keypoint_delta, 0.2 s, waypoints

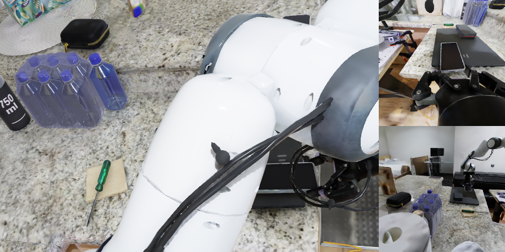R 71 771 561, -88 46 11, 12 0 99, 73. Camera 789, -17 69 70, 97 24 0

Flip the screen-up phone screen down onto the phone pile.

R497472501505500539495500460
